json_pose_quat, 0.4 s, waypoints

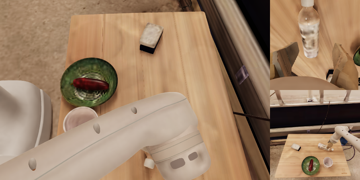R 598 -204 123, 14 31 -94, -91 41 0, 103. Camera 535 -360 685, 4 45 -89, 100 -8 0
{"arm": {"position": [0.598, -0.204, 0.123], "rotation": [0.145, -0.537, 0.826, 0.093], "gripper": 0.103}}

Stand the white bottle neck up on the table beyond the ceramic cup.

{"arm": {"position": [0.610, -0.211, 0.110], "rotation": [0.144, -0.538, 0.825, 0.097]}}
